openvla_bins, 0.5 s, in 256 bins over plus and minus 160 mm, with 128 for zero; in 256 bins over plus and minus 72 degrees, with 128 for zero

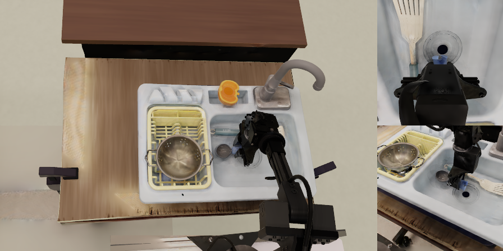R 118 55 940, -17 39 90, 7 92 -38, 21. Camera 917, 16 -35 -92

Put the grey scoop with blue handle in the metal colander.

124 111 74 129 128 127 0
